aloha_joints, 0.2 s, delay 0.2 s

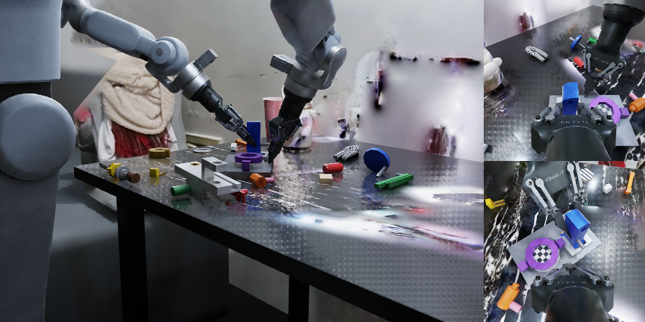R joints 13 68 -85 55 40 -4 -55, 560 -78 29, -7 43 -90, 99 17 1, 0. L joints 5 -50 65 -92 -79 22 -17, 562 -14 64, 51 -50 -70, -70 -72 0, 28. Camera -278 -1018 304, 61 76 -22, 78 -62 0
[0.091, -0.877, 1.141, -1.612, -1.385, 0.391, -0.288, 0.28, 0.225, 1.178, -1.479, 0.955, 0.695, -0.069, -0.964, 0.00]

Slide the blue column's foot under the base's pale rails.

[0.064, -0.899, 1.169, -1.588, -1.408, 0.379, -0.283, 0.00, 0.219, 1.182, -1.483, 0.951, 0.692, -0.070, -0.961, 0.00]
